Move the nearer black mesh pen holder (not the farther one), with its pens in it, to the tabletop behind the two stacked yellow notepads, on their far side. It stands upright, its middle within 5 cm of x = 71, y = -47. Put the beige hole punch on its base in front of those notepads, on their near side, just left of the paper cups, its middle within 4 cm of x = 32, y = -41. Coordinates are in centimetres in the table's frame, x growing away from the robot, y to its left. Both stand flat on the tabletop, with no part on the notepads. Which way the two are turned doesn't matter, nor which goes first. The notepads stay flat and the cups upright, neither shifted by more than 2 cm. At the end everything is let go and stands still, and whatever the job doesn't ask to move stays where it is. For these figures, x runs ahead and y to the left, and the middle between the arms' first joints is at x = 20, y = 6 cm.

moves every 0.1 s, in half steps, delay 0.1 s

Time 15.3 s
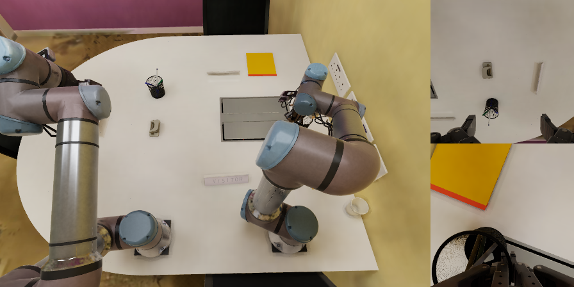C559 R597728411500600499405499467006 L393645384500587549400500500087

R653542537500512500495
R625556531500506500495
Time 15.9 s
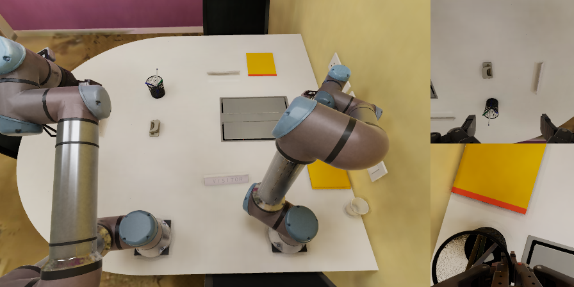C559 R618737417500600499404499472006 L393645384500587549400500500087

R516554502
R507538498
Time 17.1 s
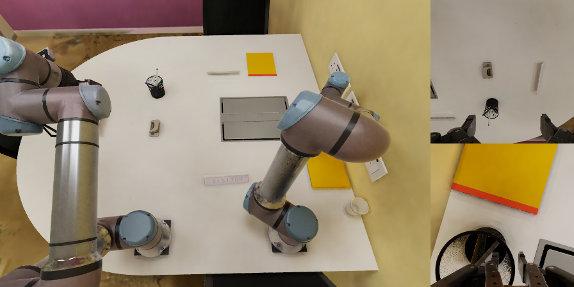C559 R620744417500600499404499472029 L393645384500587549400500500087

R500474500
R500450500
R500406500
R501368503
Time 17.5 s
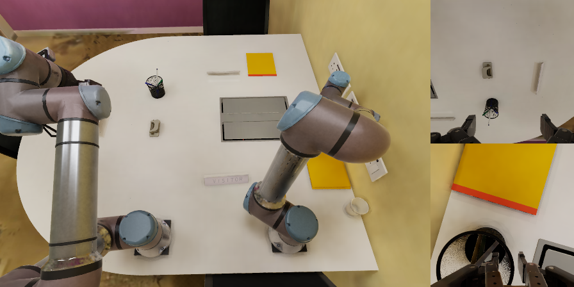C559 R620741417499600499404499472029 L393645384500587549400500500087

R467344503
R435330504
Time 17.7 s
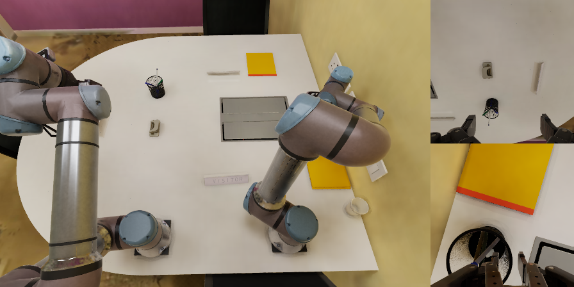C559 R620733417499600499404499472029 L393645384500587549400500500087

R380354507
R339382509500502500500
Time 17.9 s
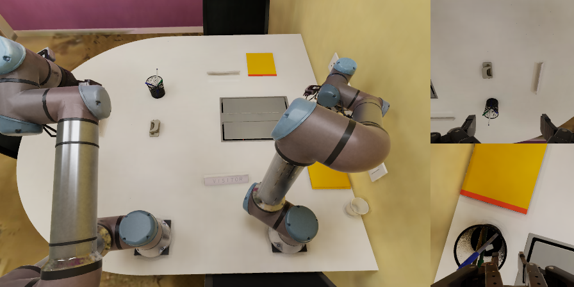C559 R616723418499600499404499472029 L393645384500587549400500500087

R307422510500504500508
R288452510500506500508
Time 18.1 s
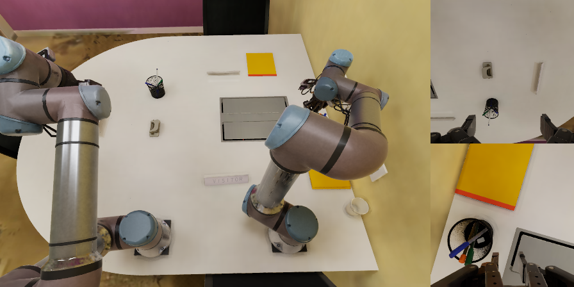C559 R606717418499600499404499473029 L393645384500587549400500500087

R277476510501508503515
R271492510501508503515
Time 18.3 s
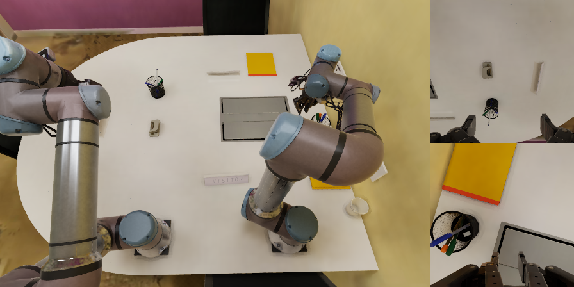C559 R593714419500600499403499474036 L393645384500587549400500500087

R267502508501508504515
R265506508499510504513
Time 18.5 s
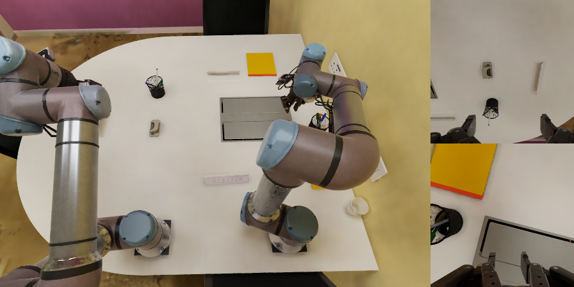C559 R579714420499600499403499476043 L393645384500587549400500500087

R265508508499510504514
R267510508499510504513
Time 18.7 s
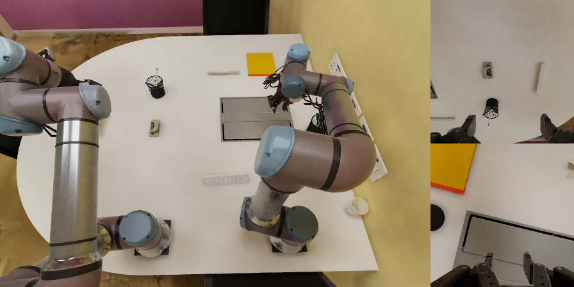C559 R565715420498600499403498478050 L393645384500587549400500500087

R266510510499510504514
R266510510501510504514
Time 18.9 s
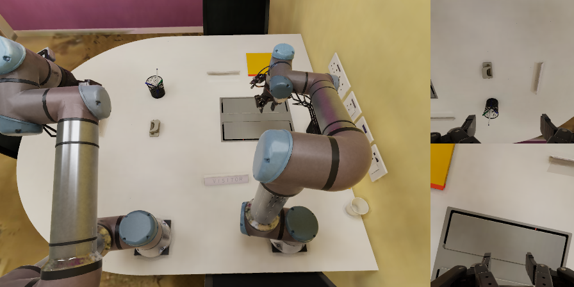C559 R551715421497600499402497480056 L393645384500587549400500500087

R266510510501510504515
R266510510501510504514
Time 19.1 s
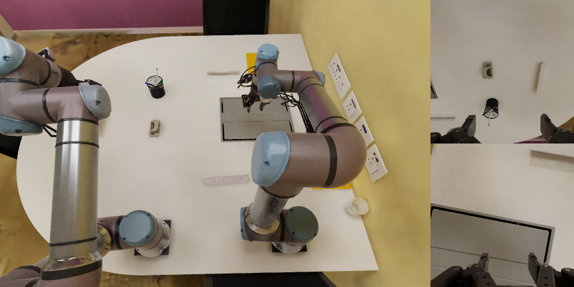C559 R537716422496600499402496482063 L393645384500587549400500500087

R266510510501510504515
R264510510501510504514
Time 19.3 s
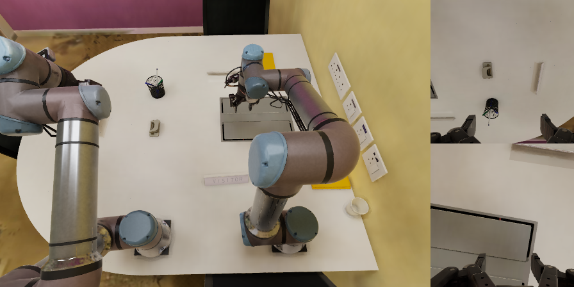C559 R524717423496600499401495484071 L393645384500587549400500500087

R264510510501510504514
R264510510499510504513
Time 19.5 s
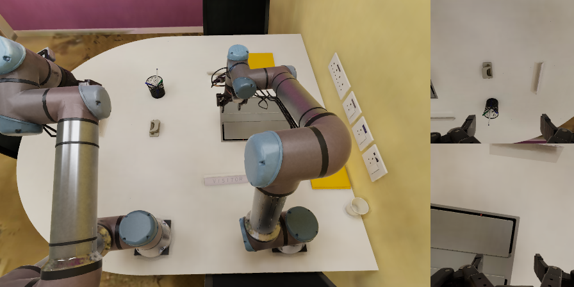C559 R510717423495600499401495486077 L393645384500587549400500500087

R264510510499510504510
R264510510499510504509
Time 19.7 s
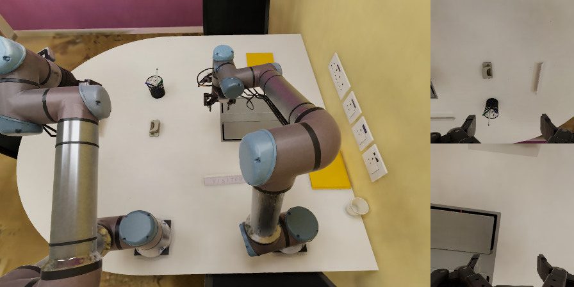C559 R496718424494600499401494488084 L393645384500587549400500500087

R265512508499510504500
R265514508501510504500
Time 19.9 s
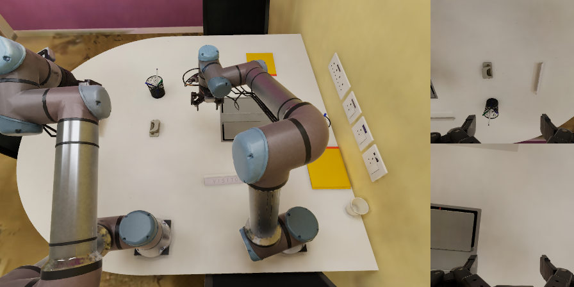C559 R482719425493600499401493490087 L393645384500587549400500500087

R265518508501510504500
R265522508501510504500
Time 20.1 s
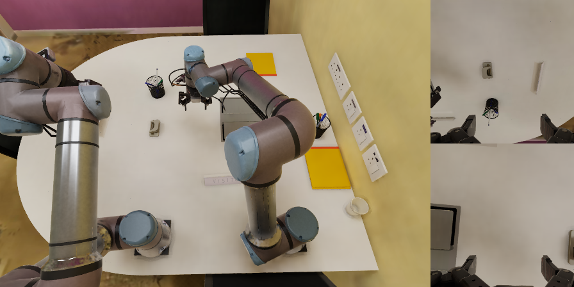C559 R468720426492600499401492493088 L393645384500587549400500500087

R268532507499508504500
R269540507499508502500
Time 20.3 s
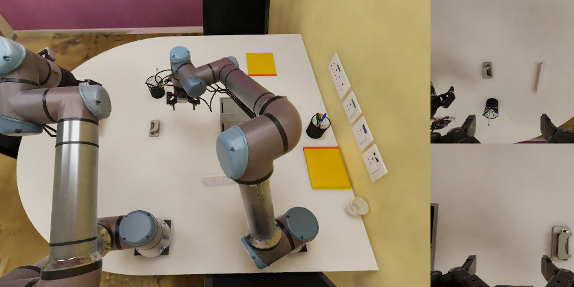C559 R454721427492600499401491495088 L393645384500587549400500500087

R283554506499506502500
R296566504
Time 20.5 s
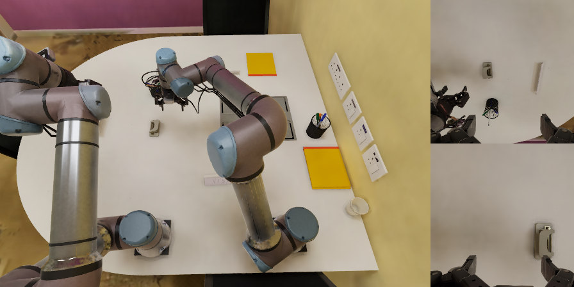C559 R441724427491600499400491496088 L393645384500587549400500500087

R328582503
R356592503
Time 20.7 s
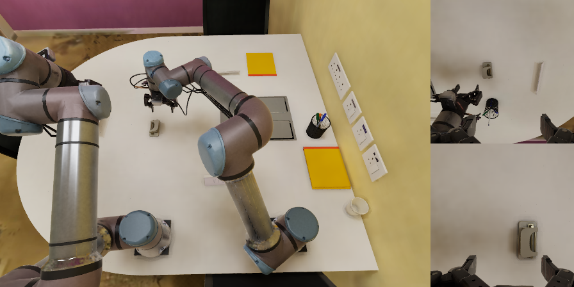C559 R429728428491600499400491497088 L393645384500587549400500500087

R397594501
R428594499
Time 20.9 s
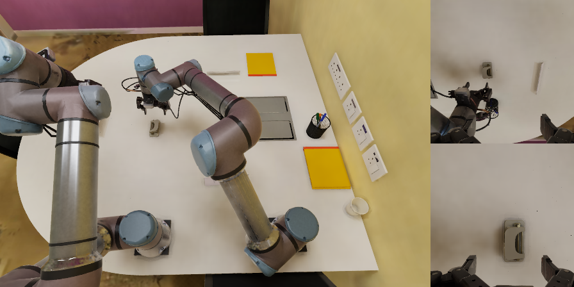C559 R421733428491600499400491497088 L393645384500587549400500500087

R456570499
R475546499
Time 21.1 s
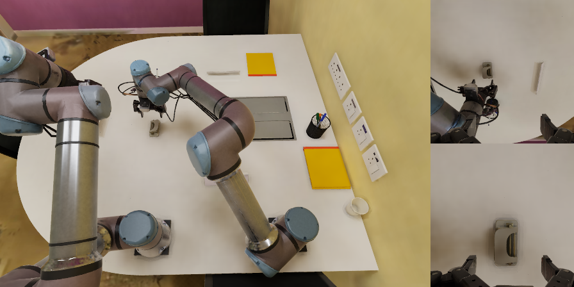C559 R417739428491600499400491497088 L393645384500587549400500500087

R485526499
R492512499
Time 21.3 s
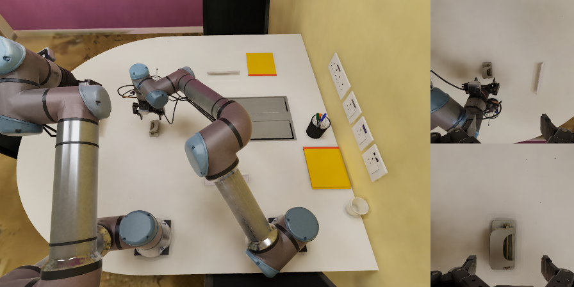C559 R416742428491600499400491497088 L393645384500587549400500500087

R494504498
R496502499
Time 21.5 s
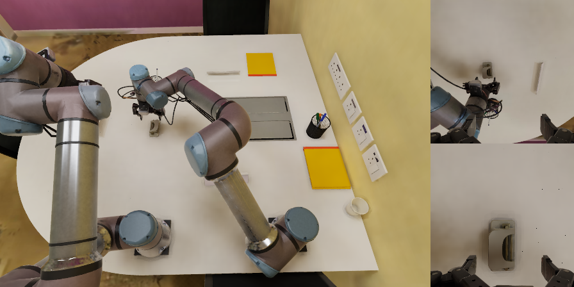C559 R416742428491600499400491497088 L393645384500587549400500500087

hold
hold
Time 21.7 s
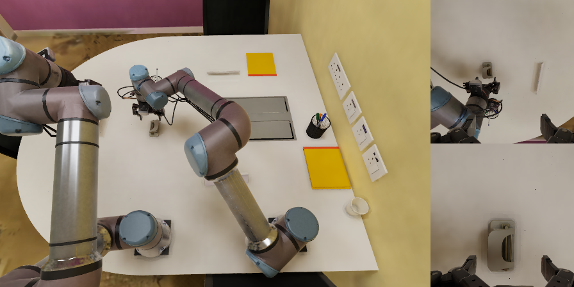C559 R415742428491600499400491497088 L393645384500587549400500500087

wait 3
R504520499
R506542500
R507568498
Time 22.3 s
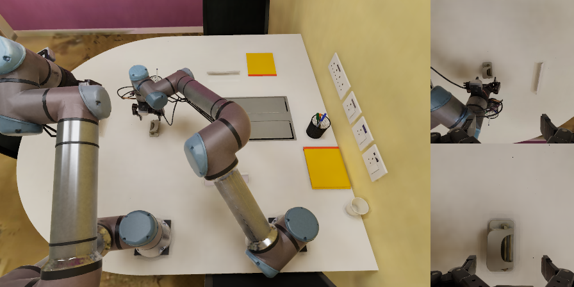C559 R415743428491600500400491497088 L393645384500587549400500500087

R507586498
R507586498
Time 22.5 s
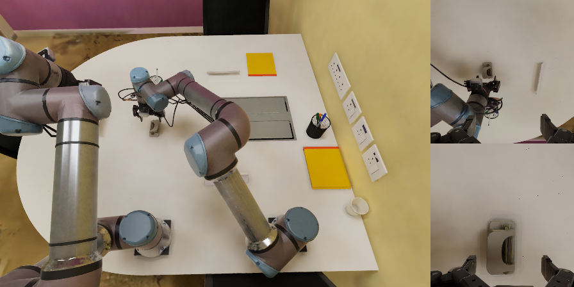C559 R415747428491600499400491497088 L393645384500587549400500500087

R506582500
R506568500
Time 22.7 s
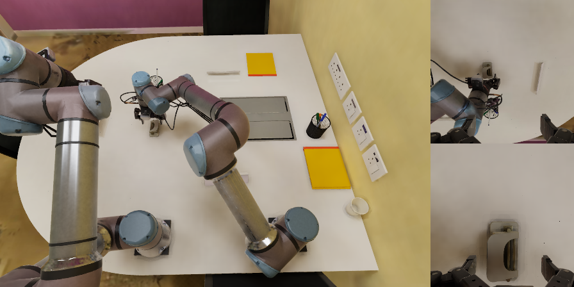C559 R416753428491600499400491497088 L393645384500587549400500500087

R504556499
R504540499
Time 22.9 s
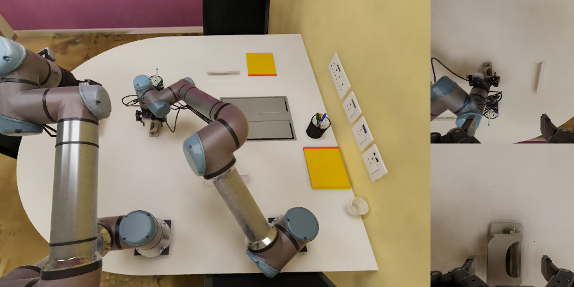C559 R416756428491600499400491497088 L393645384500587549400500500087

R504526499
R504516501500500500460
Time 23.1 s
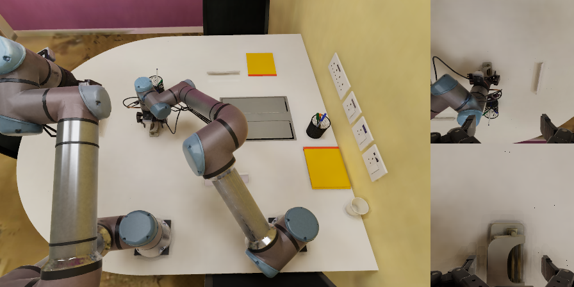C559 R416758427491600499400491497088 L393645384500587549400500500087

R502508501500500500460
R502504501500500500460
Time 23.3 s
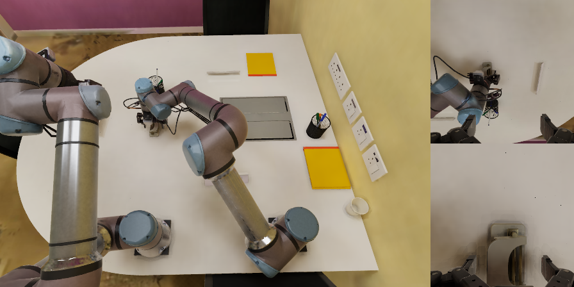C559 R416759427491600500400490497088 L393645384500587549400500500087

R502502501
R502502501500500500460
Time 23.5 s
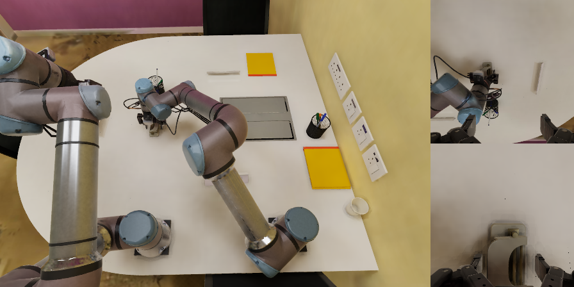C559 R416759427490600500400490497059 L393645384500587549400500500087

R502500501500500500460
R502500501500500500460
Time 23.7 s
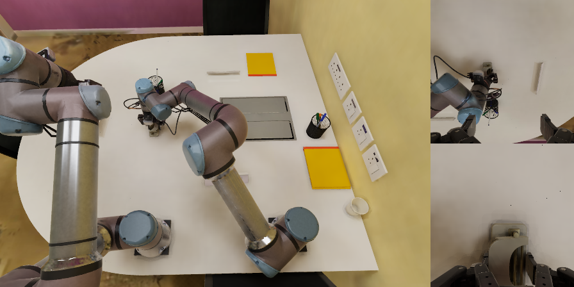C559 R416759428490600500401490497050 L393645384500587549400500500087

R502500501500500500460
R502484501500500500460
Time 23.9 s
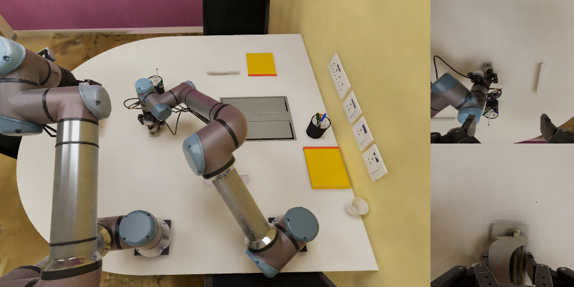C559 R416760428490600500401490497050 L393645384500587549400500500087

R503466499
R503442499
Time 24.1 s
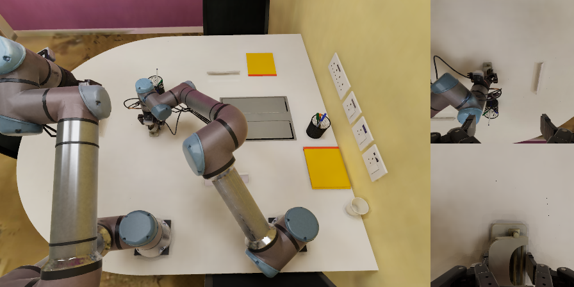C559 R416759428490600500401490497050 L393645384500587549400500500087

R500418500
R497406501
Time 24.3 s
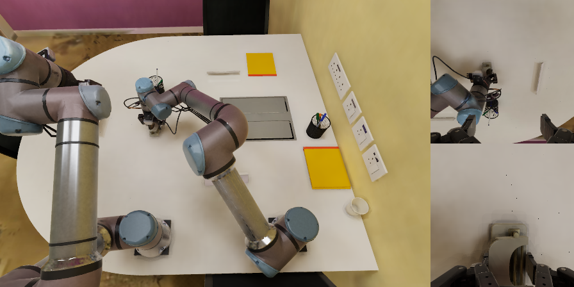C559 R416757427491600499400491497050 L393645384500587549400500500087

R497404501
R497426501
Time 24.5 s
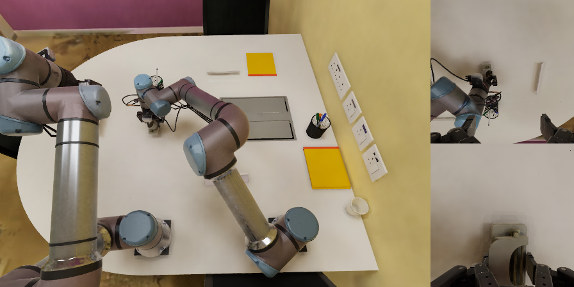C559 R416751427491600499400491497050 L393645384500587549400500500087

R497446501
R497464501
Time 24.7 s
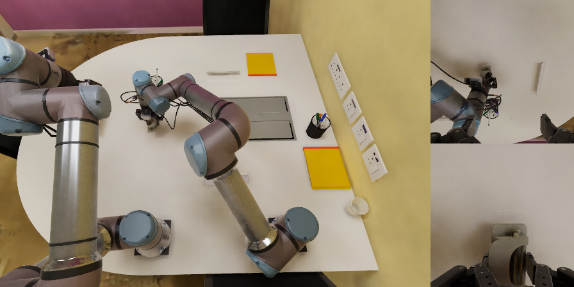C559 R416748428491600499400491497050 L393645384500587549400500500087

R497476501
R497484501
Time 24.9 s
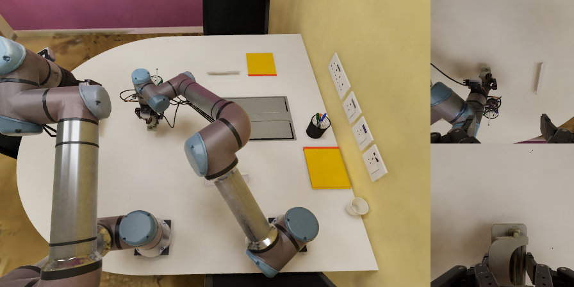C559 R416746428491600499400491497050 L393645384500587549400500500087

R498492499
hold
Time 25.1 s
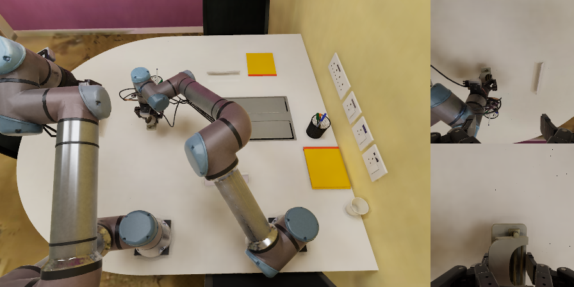C559 R416744428490600500401490497050 L393645384500587549400500500087

hold
R500506500
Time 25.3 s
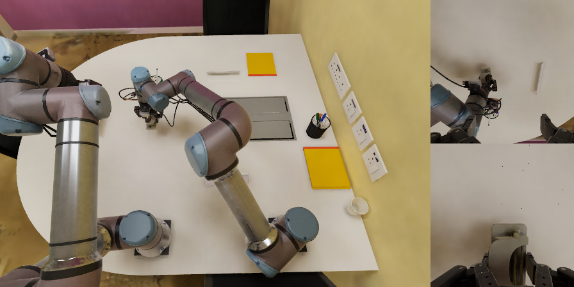C559 R416744428490600500401490497050 L393645384500587549400500500087

R500506500
R501506498
R501506498
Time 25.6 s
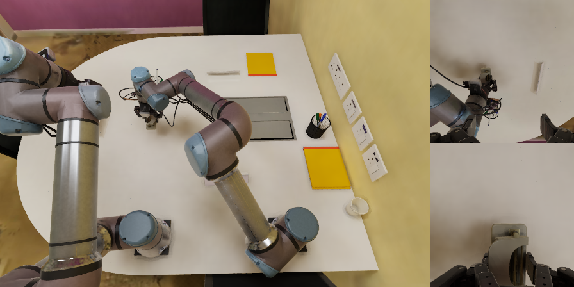C559 R416744428490600500401490497050 L393645384500587549400500500087

R501506498
R500504500
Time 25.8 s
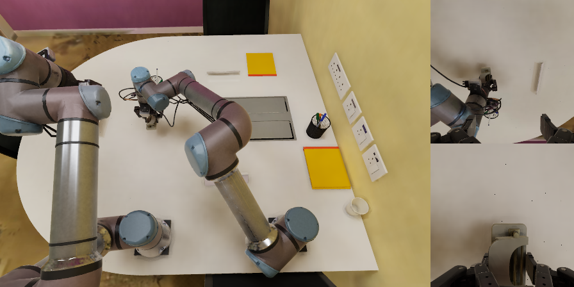C559 R416744428490600500401490497050 L393645384500587549400500500087

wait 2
R520494492
R540486485
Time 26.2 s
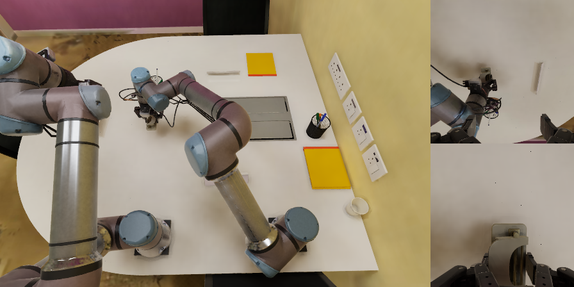C559 R416745428490600500401490497050 L393645384500587549400500500087

R575474470500504500490
R603460463500506500490
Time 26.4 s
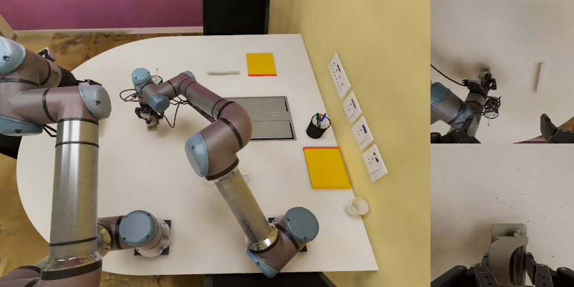C559 R419744426491600499400491497050 L393645384500587549400500500087

R638458448500514500490
R664460436500518500490
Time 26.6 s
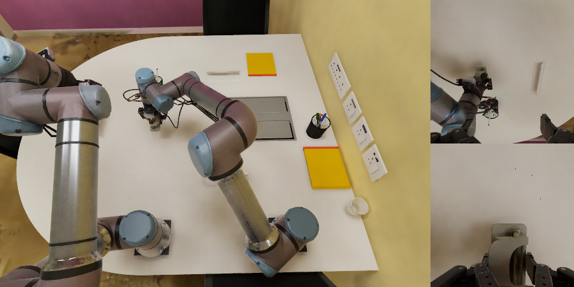C559 R425742424491600499400491499050 L393645384500587549400500500087

R687468426500528500490
R702478420500536500490
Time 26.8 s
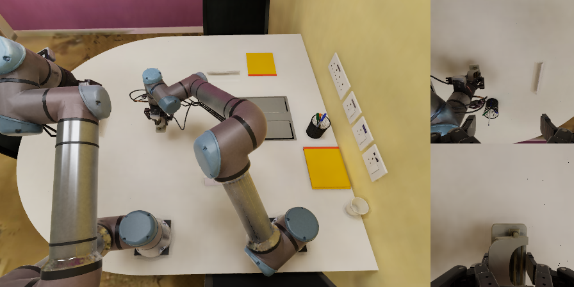C559 R435740420491600499400491503050 L393645384500587549400500500087

R710486415502544501490
R714490414502550501490
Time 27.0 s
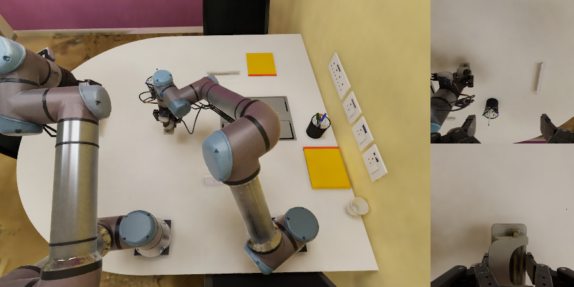C559 R448739415491600500401491511050 L393645384500587549400500500087

R715494413502554501490
R716494411502556501490
